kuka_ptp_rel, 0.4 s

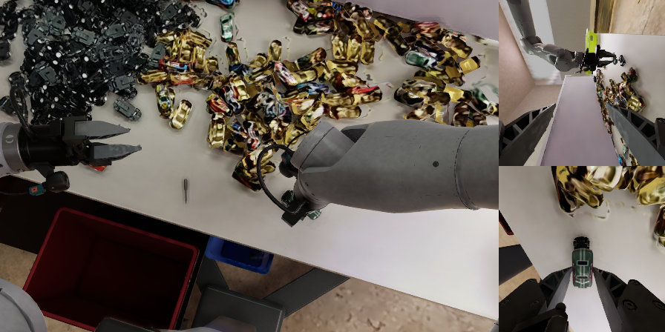R joints 12 -73 -53 -104 111 38 -11, 314 -69 46, -1 1 -100, 91 -42 -1, 31. L joints 159 11 -96 -93 53 -23 75, 299 240 213, 38 -92 0, 0 0 -100, 77. Camera 117 -14 842, 29 8 -95, 28 -96 0

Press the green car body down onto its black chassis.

R: PTP_REL {A1 -3.92, A2 -3.02, A3 0.19, A4 4.83, A5 -0.97, A6 -0.60, A7 0.64}
R: GRIP(20.7)
L: GRIP(78.4)
